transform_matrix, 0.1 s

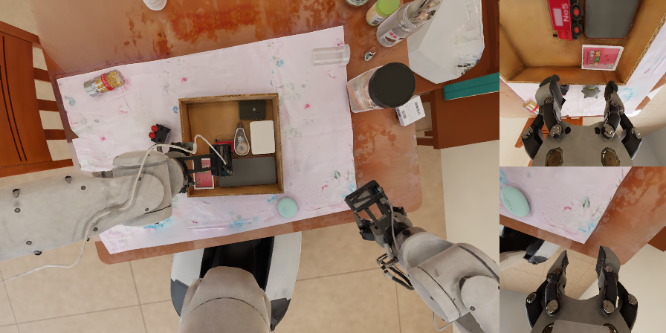R 316 -270 114, 12 12 -98, 71 -71 0, 54. L 343 181 89, 3 -3 -100, -96 -27 -2, 78. Camera 444 44 706, -13 -2 -99, 18 -98 0
right matrix: 0.695 0.708 0.124 0.316 0.698 -0.706 0.123 -0.270 0.175 0.001 -0.985 0.114; gripper: 0.054
left matrix: 0.266 -0.964 0.028 0.343 -0.963 -0.267 -0.030 0.181 0.036 -0.019 -0.999 0.089; gripper: 0.078

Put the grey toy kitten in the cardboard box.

right matrix: 0.696 0.708 0.124 0.316 0.697 -0.707 0.123 -0.270 0.174 0.001 -0.985 0.114; gripper: 0.053
left matrix: 0.268 -0.963 0.025 0.330 -0.963 -0.269 -0.031 0.203 0.036 -0.016 -0.999 0.089
